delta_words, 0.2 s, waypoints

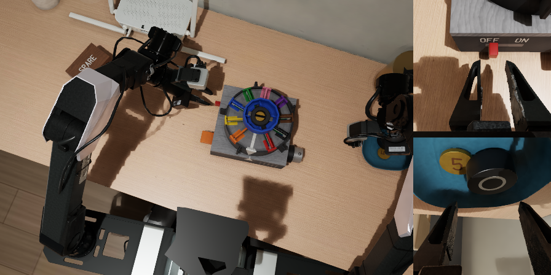R 467 875 197, 50 87 -3, 7 -1 100, 59. L 0 876 301, 76 64 -16, -20 0 -98, 25. Camera 929, 0 98 22, 100 0 0

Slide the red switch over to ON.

R up 1 tipaway 0 open 1 L right 12 down 11 near 6 tipaway 0 close 1
